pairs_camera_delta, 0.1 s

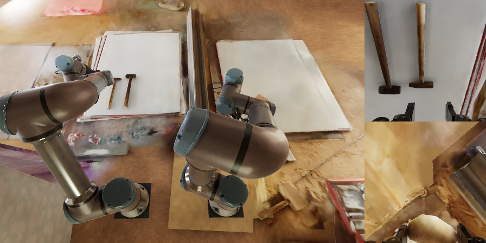R 253 -22 1038, 11 55 83, -77 -48 42, 66. L -543 -288 1170, 2 -7 100, -100 2 2, 42. Camera 1069, -2 -51 -86

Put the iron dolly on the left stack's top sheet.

R: position x=-106 y=-47 z=+26 rotation rx=+0.1 ry=-7.6 rz=-11.2 grip=-40 | L: position x=+0 y=+0 z=+0 grip=+1
